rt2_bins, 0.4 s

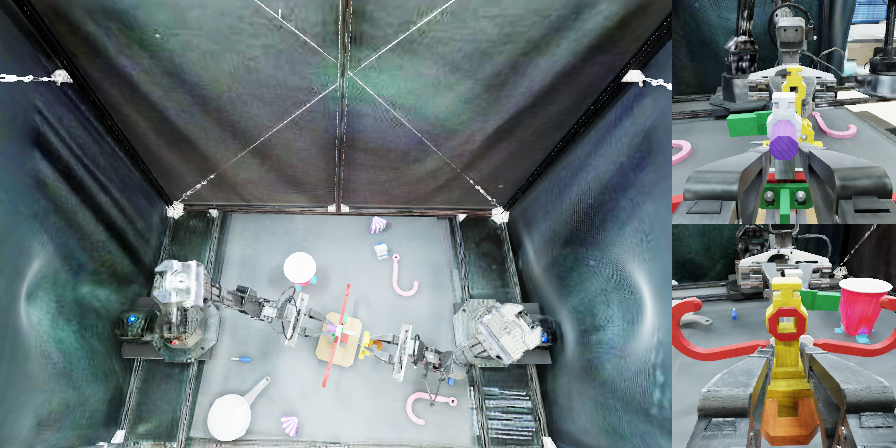R -53 -89 128, 25 97 1, 97 -25 -1, 18. L -15 21 134, -23 -97 -1, -97 23 0, 19. Camera -219 16 1240, 44 -1 -90, 1 -100 1

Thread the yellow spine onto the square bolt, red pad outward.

0 130 135 124 129 126 127 255 128 128 128 128 128 128 228
